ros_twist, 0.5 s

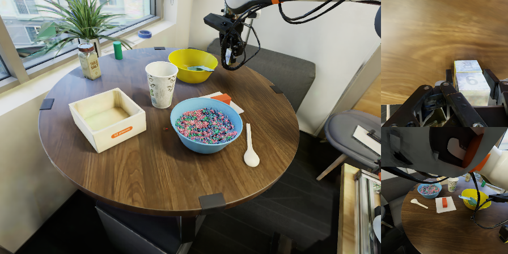R 695 -317 21, -6 -11 -99, 89 -45 -1, 44. Camera 421 514 392, 33 -66 -67, -85 -52 10

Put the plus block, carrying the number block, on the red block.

twist: {linear: {x: -0.001, y: 0.001, z: 0.001}, angular: {x: 0.00, y: 0.00, z: 0.00}}
gripper: {position: 0.000}
